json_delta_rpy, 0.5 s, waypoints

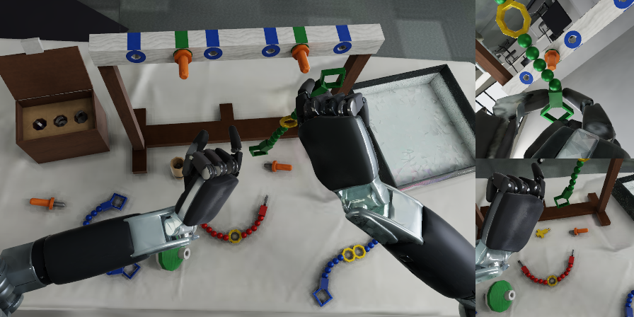R 435 -132 357, 100 1 -7, 4 76 65, 13, tips 9 21 126, 9 67 142, -2 35 87, -18 32 83, -36 29 82. L 422 -2 245, 98 -10 18, -19 -75 63, 47, tips -7 3 126, -6 78 145, 4 34 85, 21 31 80, 37 31 78. Camera 154 1 757, 40 -7 -91, -1 -100 7

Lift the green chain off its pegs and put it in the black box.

{"right": {"position": {"x": 17.7, "y": -44.7, "z": -6.0}, "rotation": {"roll": -5.3, "pitch": 3.0, "yaw": -5.6}, "grip": 0.00, "thumb": {"thumb_x": 0.0, "thumb_y": -0.3, "thumb_z": 0.0}, "index": {"index_x": 0.0, "index_y": 0.7, "index_z": 0.1}}, "left": {"position": {"x": -25.0, "y": 30.8, "z": 1.1}, "rotation": {"roll": 2.3, "pitch": 0.5, "yaw": -0.1}, "grip": 0.57, "thumb": {"thumb_x": 0.0, "thumb_y": 0.4, "thumb_z": 0.0}, "index": {"index_x": 0.1, "index_y": -0.6, "index_z": 0.0}}}
